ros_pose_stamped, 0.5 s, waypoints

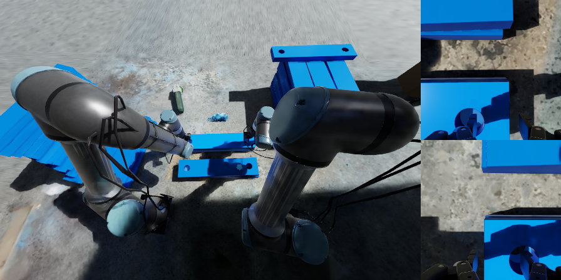R 491 -209 89, 0 1 -100, -10 99 0, 56. L 441 259 89, 0 -1 -100, -10 99 -1, 55. Camera 84 -10 968, 40 9 -91, 10 -99 -5
right_pose: {position: {x: 0.4914, y: -0.2095, z: 0.0893}, orientation: {x: -0.052, y: 0.999, z: 0.002, w: 0.002}}
right_gripper: {position: 0.0561}
left_pose: {position: {x: 0.4413, y: 0.2594, z: 0.0888}, orientation: {x: 0.051, y: -0.999, z: 0.004, w: 0.001}}
left_gripper: {position: 0.0553}

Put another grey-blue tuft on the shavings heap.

right_pose: {position: {x: 0.4219, y: -0.2154, z: 0.1544}, orientation: {x: -0.056, y: 0.998, z: 0.002, w: 0.002}}
right_gripper: {position: 0.0558}
left_pose: {position: {x: 0.3689, y: 0.2526, z: 0.1536}, orientation: {x: 0.054, y: -0.999, z: 0.000, w: 0.001}}
left_gripper: {position: 0.0556}
